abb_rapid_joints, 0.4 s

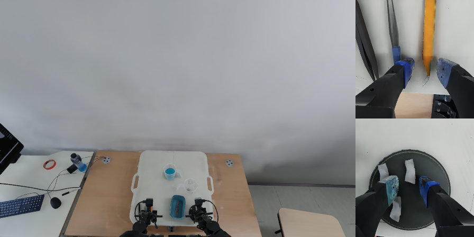R joints 9 30 -50 73 45 -23 -21, 271 -144 16, 54 6 -84, 13 -99 1, 24. L joints 3 -15 19 77 -21 16 46, 238 156 12, 34 1 -94, 1 -100 -1, 28. Camera -88 14 1238, 70 -1 -72, 1 -100 3
T_ROB_R: MoveAbsJ [8.7,30.3,-50.1,72.6,44.9,-23.2,-20.6], vmax, fine, tool0;
T_ROB_R: g_MoveTo 24.3;
T_ROB_L: MoveAbsJ [2.9,-15.4,19.2,76.7,-20.9,16.3,46.1], vmax, fine, tool0;
T_ROB_L: g_MoveTo 27.6;

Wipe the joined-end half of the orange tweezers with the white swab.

T_ROB_R: MoveAbsJ [8.7,30.3,-50.2,72.6,44.9,-22.9,-20.6], vmax, fine, tool0;
T_ROB_R: g_MoveTo 0.0;
T_ROB_L: MoveAbsJ [3.3,-15.5,19.1,76.8,-21.0,16.1,45.5], vmax, fine, tool0;
T_ROB_L: g_MoveTo 0.0;
